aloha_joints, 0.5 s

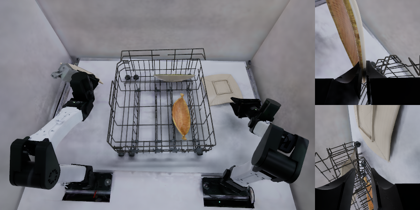R joints -29 91 36 21 -32 72, 386 -380 109, 87 13 -47, -47 -5 -88, 27. L joints -5 80 49 15 -27 -46, 438 325 223, 89 38 -25, 45 -65 61, 6. Camera -89 -16 873, 50 3 -86, 3 -100 -1
[-0.082, 1.396, 0.850, 0.264, -0.465, -0.801, 0.07, -0.502, 1.585, 0.634, 0.363, -0.560, 1.251, 0.29]

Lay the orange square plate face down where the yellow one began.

[0.111, 1.697, 0.700, 1.060, -0.075, -1.504, 0.00, -0.504, 1.591, 0.633, 0.351, -0.555, 1.242, 0.30]
